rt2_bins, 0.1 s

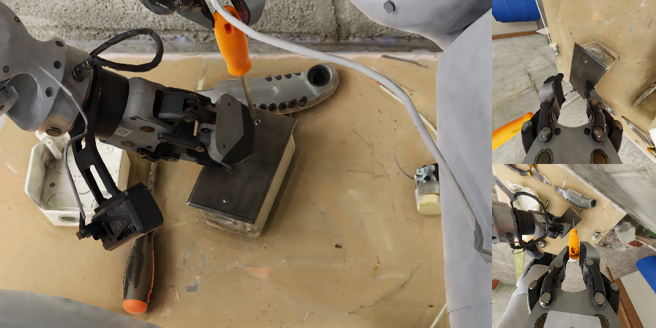R 474 1 230, 0 -4 -100, 50 -86 3, 19. L 431 17 69, 1 -78 -63, 0 63 -78, 36. Camera -4 -180 979, 41 18 -89, 11 -98 -14

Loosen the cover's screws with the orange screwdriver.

0 128 128 127 128 128 128 255 128 128 128 128 128 128 175
